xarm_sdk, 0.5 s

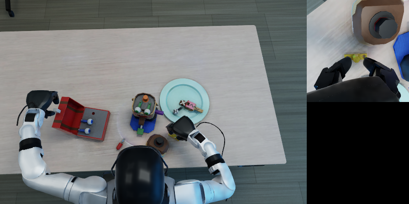R 239 -138 51, -5 17 -98, 56 82 11, 22, tips -9 68 129, -9 95 128, -47 40 57. L 329 358 187, 4 -1 -100, 98 -21 4, 30, tips 3 64 123, 3 102 129, 45 46 56. Camera 28 -32 1064, 34 -1 -94, -1 -100 1
right.set_servo_cartesian([238.8, -137.8, 50.5, 173.5, -7.9, 146.7])
right.set_gripper_position(190)
right.move_thumb(-8.9, 67.7, 129.4)
right.move_index(-9.3, 95.3, 128.0)
right.move_middle(-47.2, 40.4, 57.1)
left.set_servo_cartesian([328.8, 358.4, 187.1, 177.9, -0.1, 78.0])
left.set_gripper_position(269)
left.move_thumb(3.5, 64.1, 123.2)
left.move_index(3.0, 102.2, 128.9)
left.move_middle(45.0, 46.3, 56.4)

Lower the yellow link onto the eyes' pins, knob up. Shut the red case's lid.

right.set_servo_cartesian([238.7, -137.5, 50.7, 173.5, -7.9, 146.8])
right.set_gripper_position(246)
right.move_thumb(-8.8, 68.4, 129.2)
right.move_index(-9.2, 94.9, 127.9)
left.set_servo_cartesian([326.0, 362.0, 184.7, 178.7, -0.1, 78.6])
left.set_gripper_position(330)
left.move_thumb(3.4, 64.6, 123.1)
left.move_index(2.9, 101.6, 128.8)
